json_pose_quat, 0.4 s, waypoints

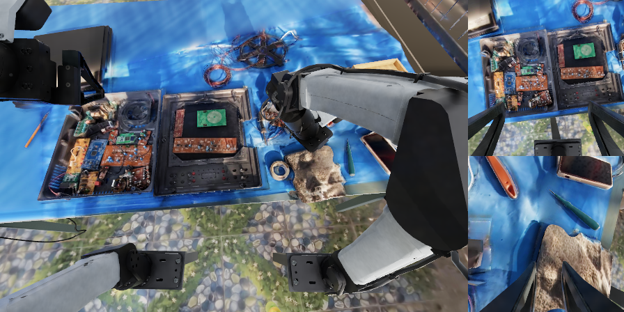R 322 -221 64, 8 -57 -82, -85 -47 24, 31. L 272 269 311, 47 -1 -88, -3 -100 -1, 98. Camera 56 0 541, 42 1 -91, 1 -100 -1
{"right": {"position": [0.322, -0.221, 0.064], "rotation": [0.242, 0.838, -0.456, 0.179], "gripper": 0.031}, "left": {"position": [0.272, 0.269, 0.311], "rotation": [0.000, 0.970, -0.016, 0.243], "gripper": 0.098}}

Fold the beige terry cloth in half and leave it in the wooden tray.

{"right": {"position": [0.320, -0.217, 0.043], "rotation": [0.272, 0.790, -0.492, 0.245]}}
